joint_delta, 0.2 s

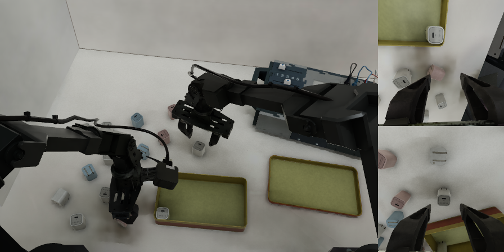R joints 39 36 -4 -2 57 67, 364 16 71, 0 0 -100, -43 -90 0, 52. L joints -28 4 51 -8 48 67, 168 181 78, -26 2 -96, -96 -1 26, 53. Camera -110 44 820, 57 0 -82, 0 -100 0

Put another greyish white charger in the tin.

R500500500500500500501 L560457550524465518499
